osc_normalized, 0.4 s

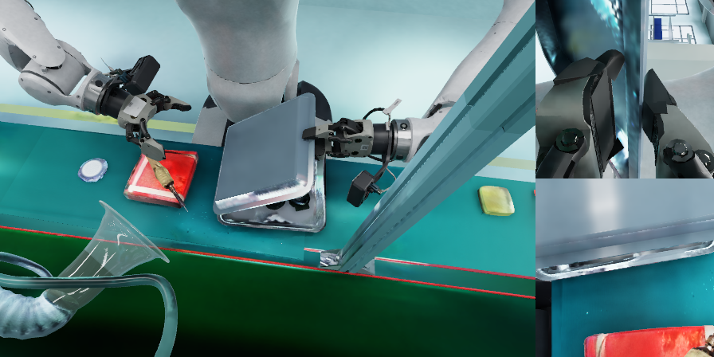R 214 -85 170, 12 91 -40, 99 -14 -1, 120. L 215 170 200, 5 -99 -9, 1 -9 100, 9. Camera 577 140 687, -48 -6 -88, -13 99 0

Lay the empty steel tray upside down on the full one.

[-0.034, 0.070, -0.183, -0.149, 0.395, -0.389, -0.49, 0.002, -0.005, -0.054, 0.000, 0.000, 0.000, 1.00]
